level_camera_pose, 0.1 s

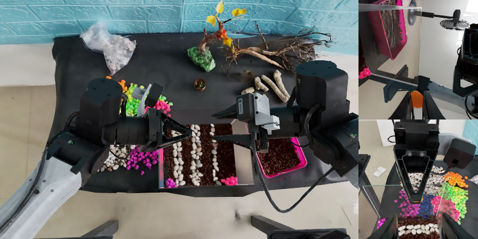R 85 484 105, -93 36 0, 0 0 100, 41. L 18 525 101, 95 32 2, 32 -94 10, 12. Camera 729, 1 97 24, 100 -1 0
R521621276407536500500500600041 L505631275595532502532406510012

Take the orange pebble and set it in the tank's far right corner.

R519622276406535497497501600040 L505626275596528503528404503008
